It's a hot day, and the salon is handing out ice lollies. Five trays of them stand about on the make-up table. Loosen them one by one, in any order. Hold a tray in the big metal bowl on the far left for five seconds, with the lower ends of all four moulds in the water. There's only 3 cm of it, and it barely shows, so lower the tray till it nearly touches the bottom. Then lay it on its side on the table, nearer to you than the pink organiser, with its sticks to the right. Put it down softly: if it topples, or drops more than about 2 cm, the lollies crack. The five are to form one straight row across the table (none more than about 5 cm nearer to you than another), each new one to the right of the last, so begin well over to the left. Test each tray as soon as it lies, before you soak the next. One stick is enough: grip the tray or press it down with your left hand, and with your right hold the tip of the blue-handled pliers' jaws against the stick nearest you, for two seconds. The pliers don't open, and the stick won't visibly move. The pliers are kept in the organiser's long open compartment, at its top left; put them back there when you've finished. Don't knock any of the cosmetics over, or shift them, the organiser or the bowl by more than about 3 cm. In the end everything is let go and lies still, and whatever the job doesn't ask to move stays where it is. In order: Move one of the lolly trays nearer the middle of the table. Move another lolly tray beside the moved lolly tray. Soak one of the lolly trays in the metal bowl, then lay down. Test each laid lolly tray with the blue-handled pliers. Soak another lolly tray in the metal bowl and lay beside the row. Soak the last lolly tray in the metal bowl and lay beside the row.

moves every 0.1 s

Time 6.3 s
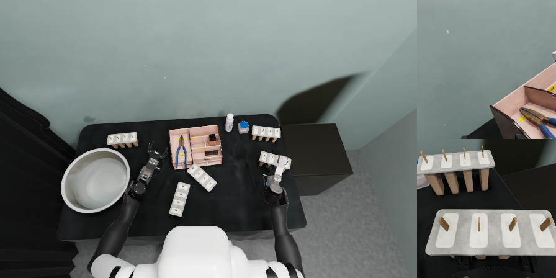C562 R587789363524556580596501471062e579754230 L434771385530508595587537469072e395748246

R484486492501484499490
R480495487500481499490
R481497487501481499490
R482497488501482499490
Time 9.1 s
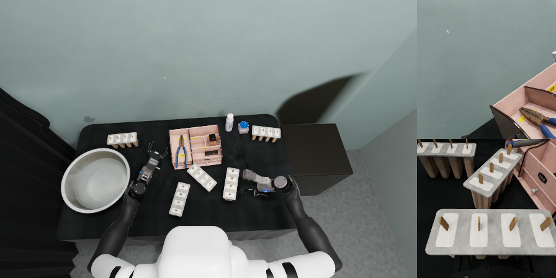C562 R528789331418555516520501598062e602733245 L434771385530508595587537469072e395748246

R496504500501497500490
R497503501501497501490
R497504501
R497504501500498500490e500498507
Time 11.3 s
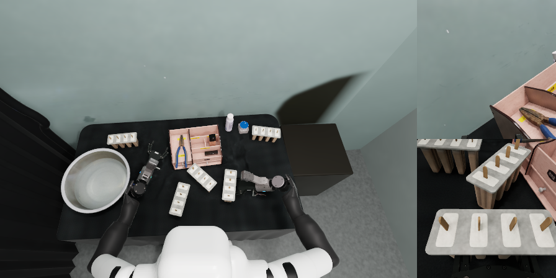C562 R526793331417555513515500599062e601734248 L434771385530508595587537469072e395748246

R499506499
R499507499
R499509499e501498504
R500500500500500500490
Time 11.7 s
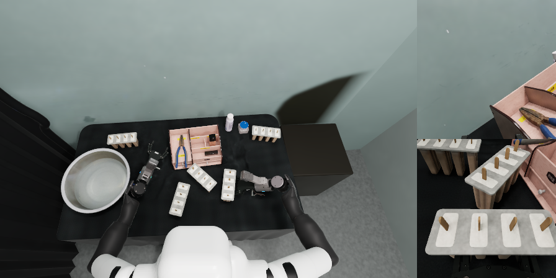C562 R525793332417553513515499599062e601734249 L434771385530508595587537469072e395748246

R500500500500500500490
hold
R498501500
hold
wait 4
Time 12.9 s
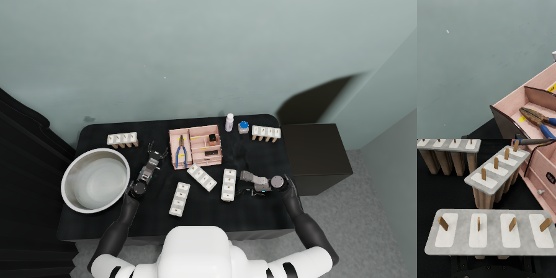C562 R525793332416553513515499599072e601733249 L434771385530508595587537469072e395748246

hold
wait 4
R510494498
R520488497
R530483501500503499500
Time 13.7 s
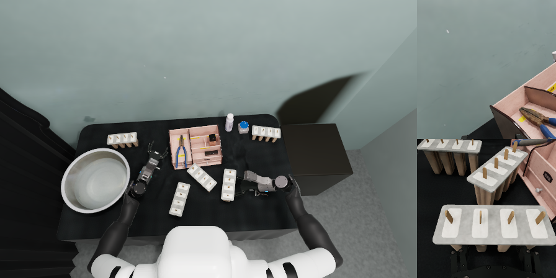C562 R529791331416553513515500599072e603731248 L434771385530508595587537469072e395748246

R533481503500505499500
R529486514500511499500
R523492523500517499500
R518494525500518500500
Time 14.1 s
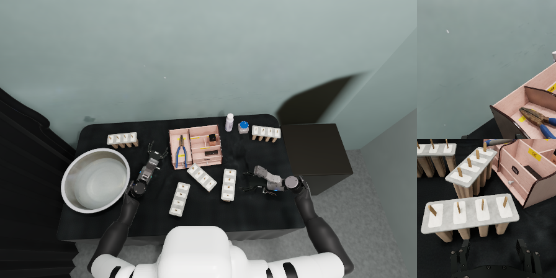C562 R541785338421553529534500594072e608725243 L434771385530508595587537469072e395748246

R518495524500518500500
R517495525500518500500
R517495525500518499500
R517495526500518500500e503496496
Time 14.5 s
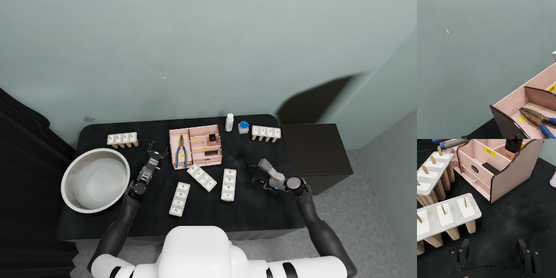C562 R549783349432553550559500581072e609724241 L434771385530508595587537469072e395748246

R516494525500518500500
R517496524499518499500
R515494525500518500500
R515494526500519501500
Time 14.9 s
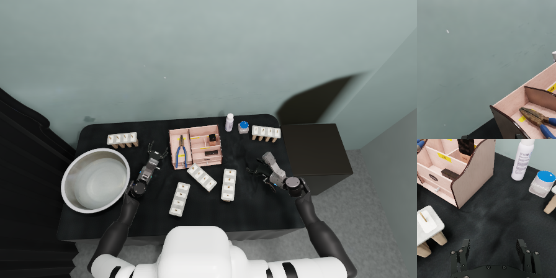C562 R557781360448554566579499562072e608725240 L434771385530508595587537469072e395748246

R514494525500518501500
R515493526500518500500
R515492527500518500500
R514490528501518501500
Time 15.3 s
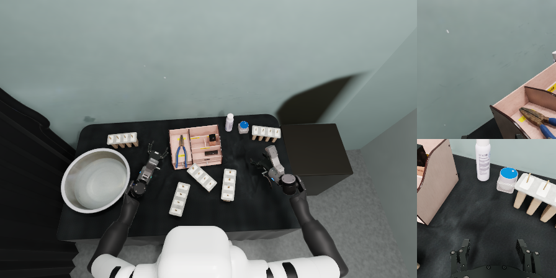C562 R564780370468555577592499538072e604731242 L434771385530508595587537469072e395748246

R514490528501519501500
R514491528501519501500
R514491528501518501500
R513492526501517501500
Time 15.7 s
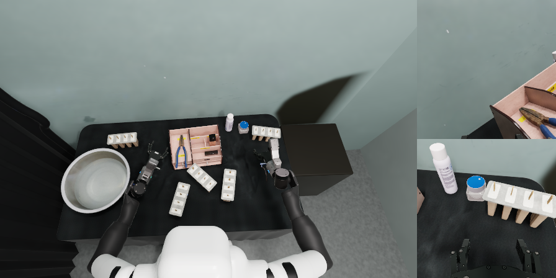C562 R571778381491555583599499512072e597739247 L434771385530508595587537469072e395748246

R511492523501514501500
R508494518500511501500
R505495511500506501500
R503496509501505501500
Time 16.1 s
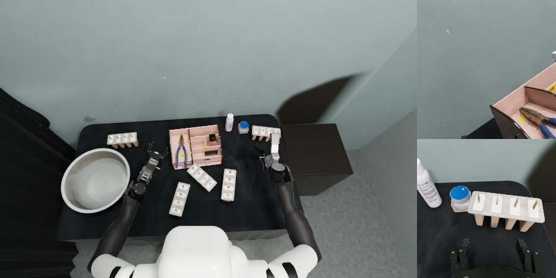C562 R575776386502555584600500498072e591743253 L434771385530508595587537469072e395748246

R506497509500506500500
R504497509500506501500
R504496509501505501500
R503497508500505500500
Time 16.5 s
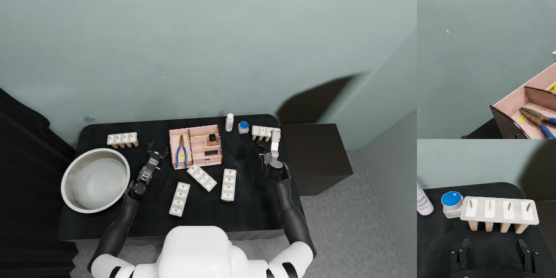C562 R577776389508555583599500490072e588744256 L434771385530508595587537469072e395748246

R504496508500505500500
R503496507501504500500
R503498505500503500500
R501498503
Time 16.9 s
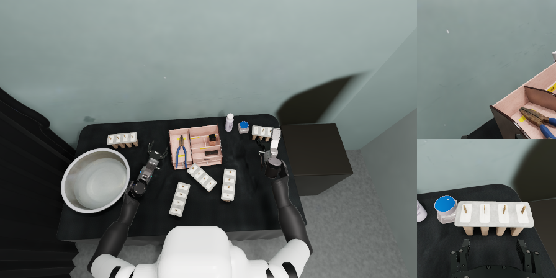C562 R578775391513555583599500485072e585745258 L434771385530508595587537469072e395748246

R500498502
hold
hold
R499498501
R500499501
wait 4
R501509506
R504519512
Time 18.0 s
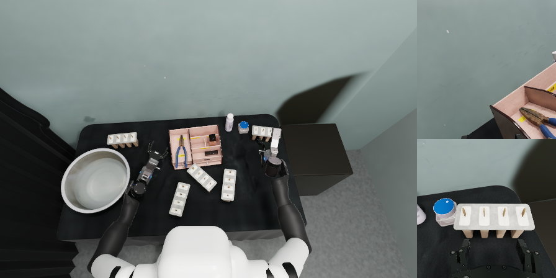C562 R579777394513554583599500485072e584745260 L434771385530508595587537469072e395748246

R504527515
R505528517
R502517510
R502513511
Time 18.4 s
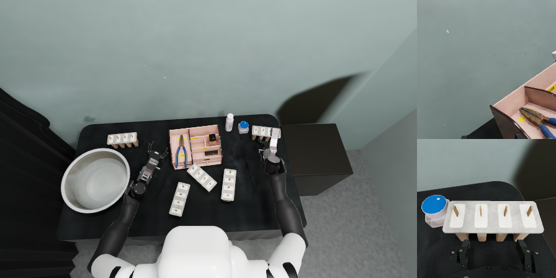C562 R581785398513555582599500484072e582744264 L434771385530508595587537469072e395748246

R502513515
R501513513
R501509511
R501507511
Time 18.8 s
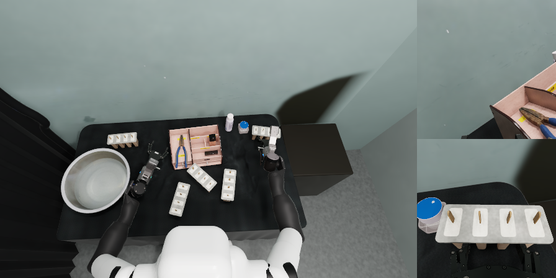C562 R582789404513555583599500485072e579743269 L434771385530508595587537469072e395748246

R501506509
R500505506
R500505506
R500505506
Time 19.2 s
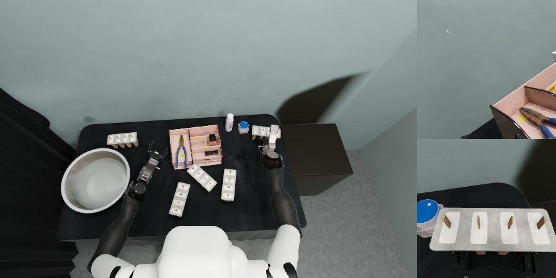C562 R582792407513555583599500485072e577742273 L434771385530508595587537469072e395748246

R500504506
R500504506
R500503505
R499502502
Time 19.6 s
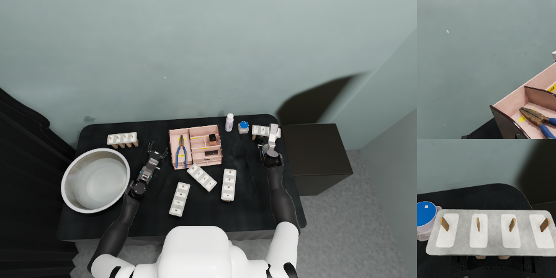C562 R583793409513555583599500484072e575741275 L434771385530508595587537469072e395748246

hold
R499501500500500500460
R499501500500500500460
R499501500500500500460
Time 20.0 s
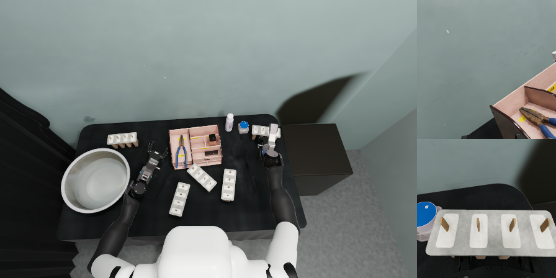C562 R583793409513555583599501484062e575741275 L434771385530508595587537469072e395748246

R499501500500500500460
R500500500500500500460
R500500500
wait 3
R500490498500499500490
R500480497
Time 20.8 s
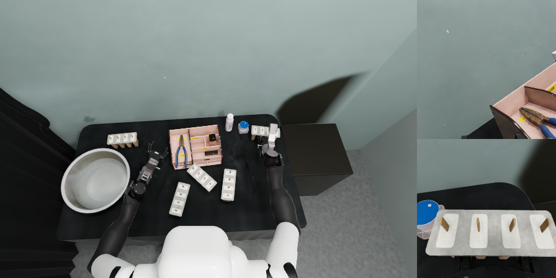C562 R581792408512556582599501486062e577741274 L434771385530508595587537469072e395748246

R506480484502492499490
R509486472502485500490
R513497475500490499490
R511497476501490499490
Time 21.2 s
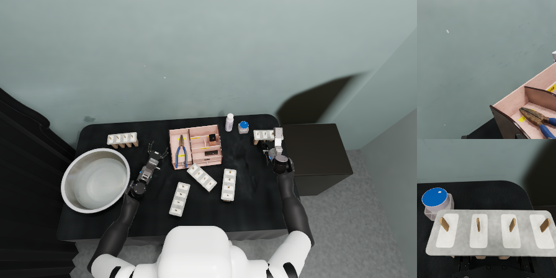C562 R583788399498555583600501502062e588740264 L434771385530508595587537469072e395748246

R506495471501485500490
R512497476500490498490
R510496476501490499490
R503494471502485500490
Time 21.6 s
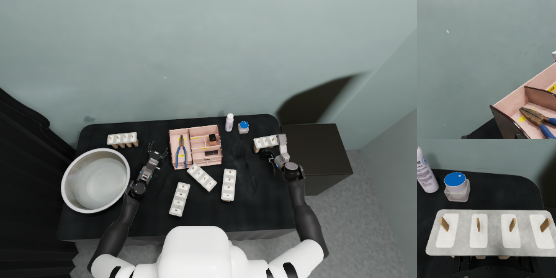C562 R583788388481555581598501521062e597736256 L434771385530508595587537469072e395748246

R510497478501490499490
R507497477501489499490
R501495470501485500490
R506497478500490499490
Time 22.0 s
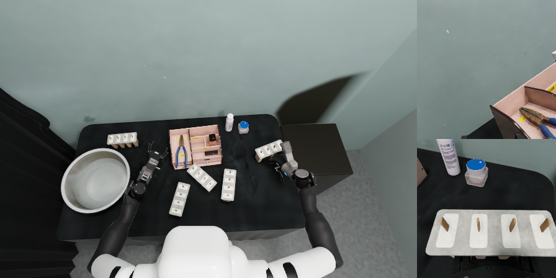C562 R584788377467555577592501539062e604730248 L434771385530508595587537469072e395748246

R502496478501490499490
R495495471502485500490
R500498478500489499490
R498498480500490499490
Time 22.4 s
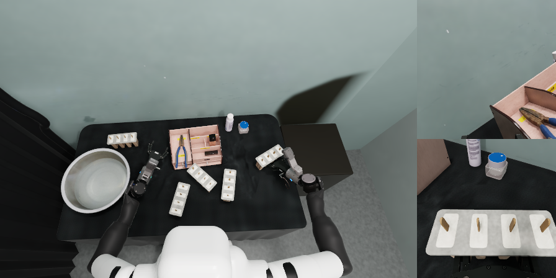C562 R583788368456555571585501552062e607726245 L434771385530508595587537469072e395748246

R491496472501485500490
R494498478501489499490
R493499479500489499490
R485497473501485500490
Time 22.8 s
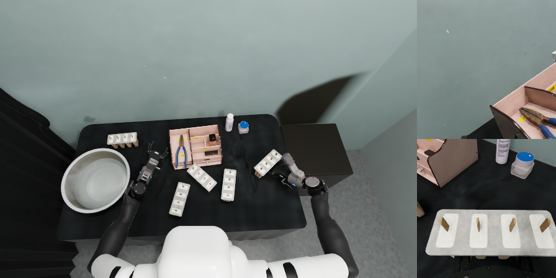C562 R577787357442554560572501569062e610722242 L434771385530508595587537469072e395748246

R490498481501490499490
R488499482500489499490
R481497476501484500490
R487497485501489500490
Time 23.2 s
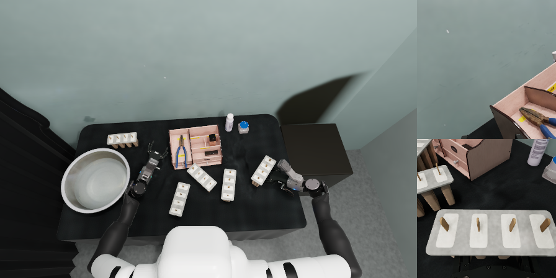C562 R571788348432555548558501581062e611720242 L434771385530508595587537469072e395748246

R486497487501489499490
R478496481501485500490
R483496487501489500490
R481496488501489500490
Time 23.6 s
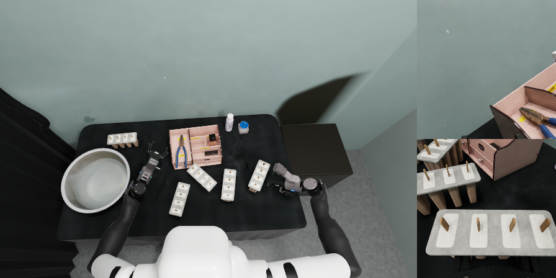C562 R564788341425556536544501590062e610721243 L434771385530508595587537469072e395748246

R475496484501485500490
R479496488501489501490
R483496491502491501490
R483497489501490500490
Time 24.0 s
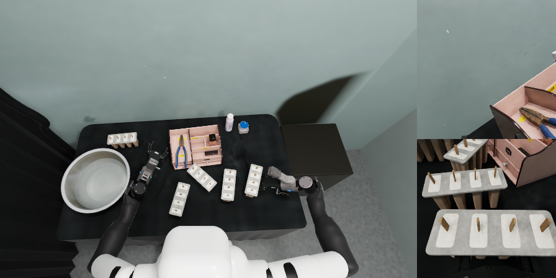C562 R556788335420555523528501596062e610722245 L434771385530508595587537469072e395748246

R482497490501490501490
R486496493501492501490
R492497497501496500490e501495505
R495500499501498500490e502494505
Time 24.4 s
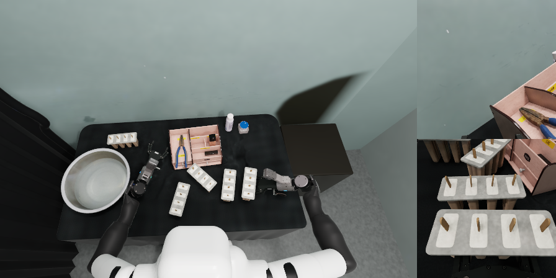C562 R551788332418555515519501598062e609723247 L434771385530508595587537469072e395748246

R497503499501498500490
R497504500501498500490
R496504500
R496503499501498500490
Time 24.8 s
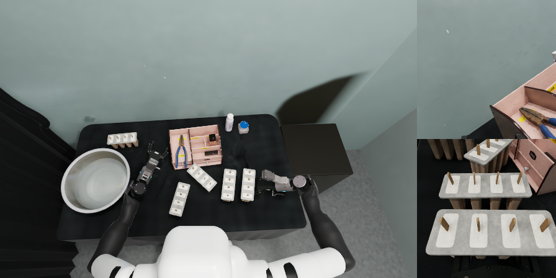C562 R550791331418555513517501599062e608723248 L434771385530508595587537469072e395748246

R497504499
R497502500501498501490
R498500501e501496506
R500498502e502494505
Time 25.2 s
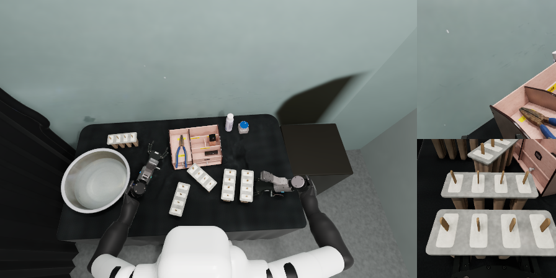C562 R548792330417554512514501599062e608723249 L434771385530508595587537469072e395748246

R502498502
R501497503
R501497503
R500498502
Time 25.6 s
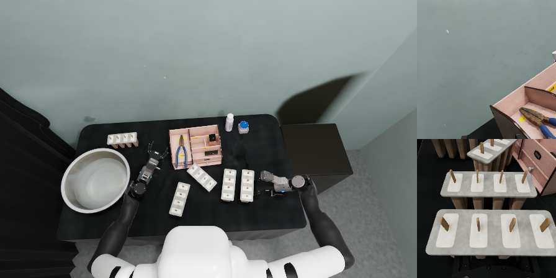C562 R549792330417555512514500599062e608723249 L434771385530508595587537469072e395748246

R500498501
hold
hold
R500502501
R500504501
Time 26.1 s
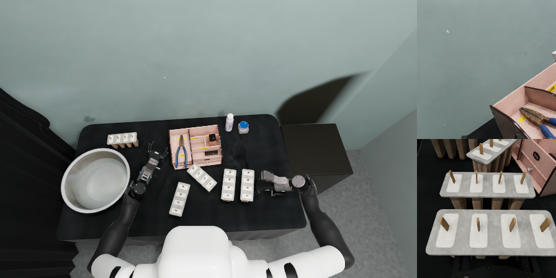C562 R549792331417554512515500599062e608723250 L434771385530508595587537469072e395748246

R500506500
R499506498
R499506498
R499507498
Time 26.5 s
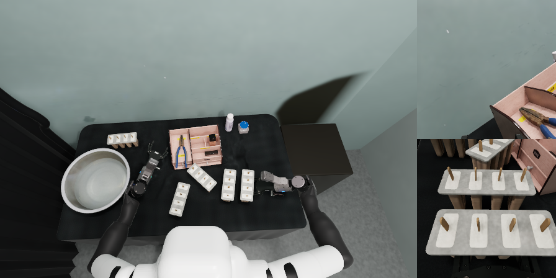C562 R549793331417554513515500599062e608723250 L434771385530508595587537469072e395748246

R499508498e500497505
R500500500
R500500500500500500490
hold
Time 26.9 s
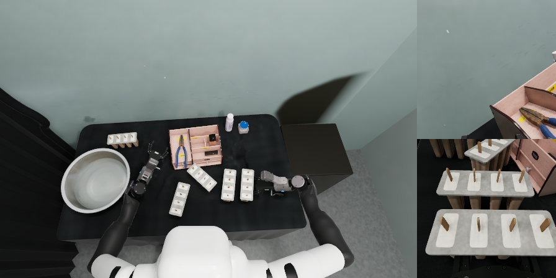C562 R549793332417553513515499599062e608722251 L434771385530508595587537469072e395748246

R499502499
R499502498
R499502498
R499502498499500500514 L489500500495496499500
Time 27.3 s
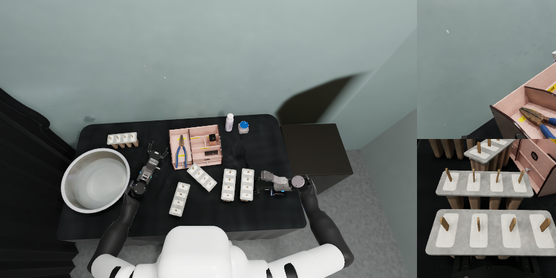C562 R549793332416553513515499599062e608722251 L433771385529509595588537469072e394748246

R499502498499500500512 L479501500490491498500
R499502498500500500510 L471498499489488497500
R499502498 L469498499487488496500
R510496497 L467498499486488496500
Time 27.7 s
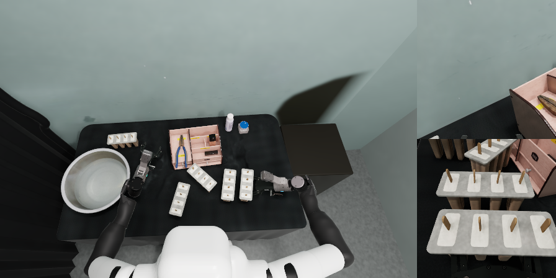C562 R548793332416553514515499599072e608722251 L424773385516524596593528477072e392747244

R520489497 L467496500487488496500
R528481498 L469495500488489495500
R529477498e512475495 L469495501488489495500
R520484499500501499500e509480497 L479495501493493497500
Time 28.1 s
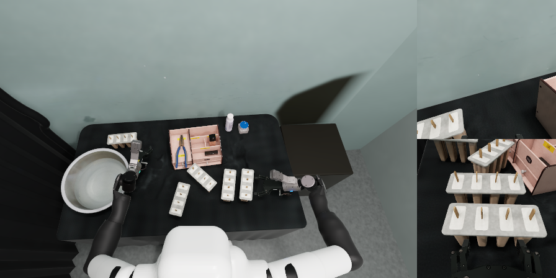C562 R558785330416553514515499599072e612715249 L409773385502544590598518489072e391746247

R505480502500504497500 L483494502495495497500
R494471503499506497500 L480499500491493495500
R494467502499505497500 L476496501491492495500
R483475504500507498500 L478496502492493495500
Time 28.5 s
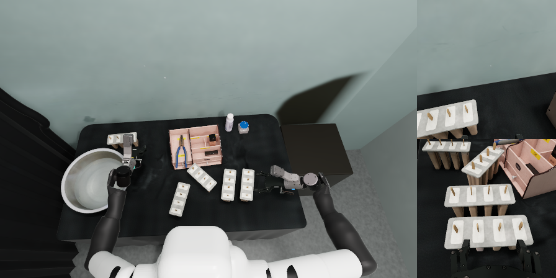C562 R556775332419556520524500597072e615706245 L401772384497555583599511497072e392745250

R473481506500510498500 L477498501492493495500
R468484503499510499500 L477497501492493495500
R481490501500506499500 L486497502495496497500
R480494501500506499500 L486497502495496496500
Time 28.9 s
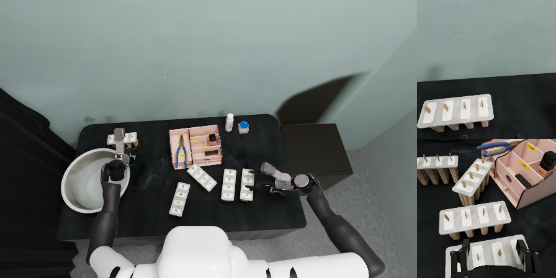C562 R545769335424557530537500593072e617701243 L394772384494564577600505503072e392744255

R473493505500510499500 L482500500492494494500
R464490503500510500500 L476497501492493494500
R478494501500505499500 L486497502496496496500e493489510
R478494502500505500500 L495497502e491490503
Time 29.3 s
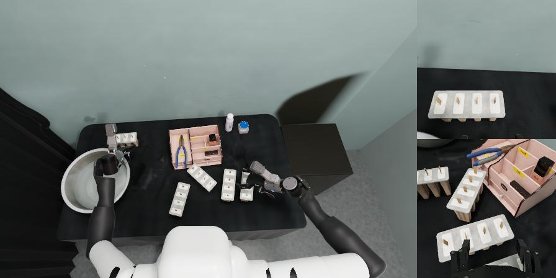C562 R536767336428558538546500589072e617701243 L388772385494571570599499510072e392741260

R472493507500510499500 L497500500
R462490505500510500500
R475491502500505501500
R476492503500506501500
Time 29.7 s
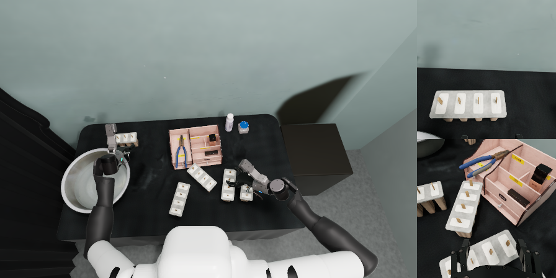C562 R524765339435559547559500581072e615706245 L387772385493571570599499510072e390740259

R472493508500510499500 Le492492500
R460489505500509500500 Le491491500
R475491504501505501500 L498500500
R475492504501506501500
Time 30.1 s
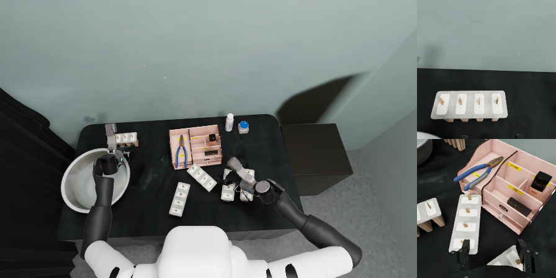C562 R514763341442560555569500573072e610717250 L387772385493571570600500510072e388738259

R472494508500510499500
R459490504500509501500 Le491491499
R475493503500505501500 Le490490499
R474495502500506501500 L497500499
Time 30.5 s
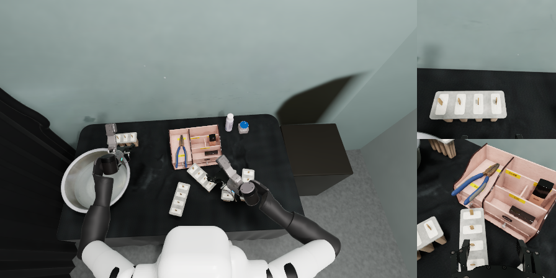C562 R503761344449560562577500563072e601729257 L387772385493571570600500510072e387736259

R472497507500510499500
R460495504499509501500
R462498506499511501500
R461502506499513501500 Le492491500
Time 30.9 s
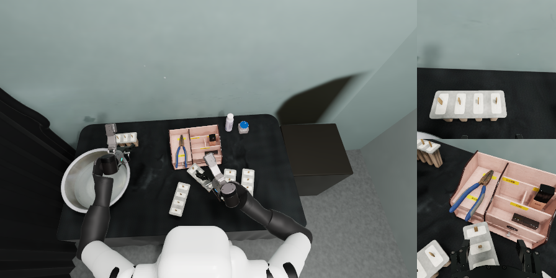C562 R492760347459561568586500551072e586742264 L387772385493571570599499510072e386736259

R465504504499511500500 Le492490500
R466508504499511500500
R467512506499514500500
R472511503498511500500
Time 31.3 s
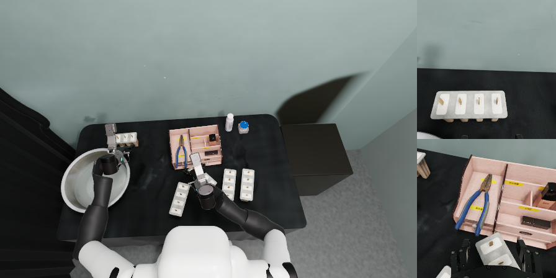C562 R477763350475562574595500532072e561751268 L387772385493571570600500510072e384734259

R474514503498510500500
R477516506499512500500e454509492 Le493491500
R477516503499510500500e456507491 Le493491500
R487512500498506500500 L498500499
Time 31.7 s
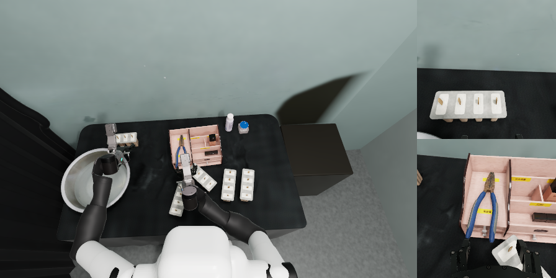C562 R469768352485563576598501518072e544754266 L387772385493571570600500510072e383732259

R491510501498505499500
R490509503499506500500
R489507502500506500500
R492506502500505499500
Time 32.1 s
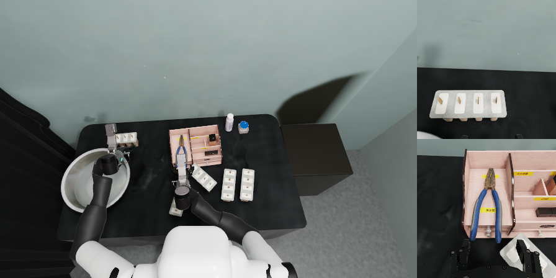C562 R465772353491564576599501510072e538754266 L387772384493571570599499510072e383732259

R493505501500503499500 Le495492501
R495504502500503500500 Le495492501
R495504502500504500500e487499496 L498499500
R495504502500504499500e486499496
